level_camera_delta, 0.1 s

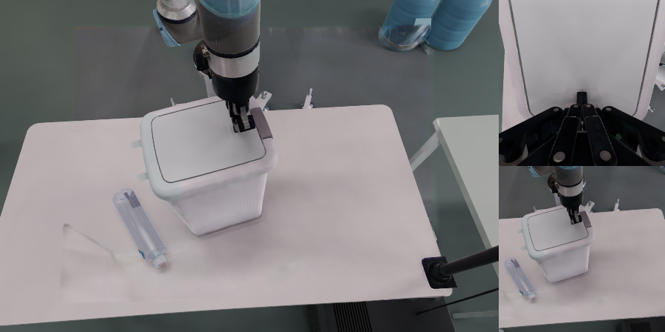R -22 509 357, 0 100 0, -31 0 95, 0. Camera 858, 0 89 47, 100 1 0

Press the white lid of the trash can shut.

R500490501500500500499
